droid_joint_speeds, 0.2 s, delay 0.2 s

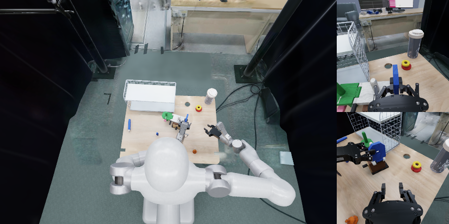R joints -30 80 -16 -103 56 -16 19, 369 -277 188, 63 61 -47, 70 -72 0, 33. L joints -19 8 77 -86 -34 1 55, 426 -118 175, 92 -29 -28, -29 -96 1, 12. Camera -17 -4 1415, 38 2 -92, 3 -100 -1

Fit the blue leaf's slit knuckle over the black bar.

[0.00, 0.00, 0.00, 0.00, 0.00, 0.00, 0.00, 0.53, 0.02, -0.01, 0.03, 0.11, 0.08, -0.14, -0.02, 1.00]
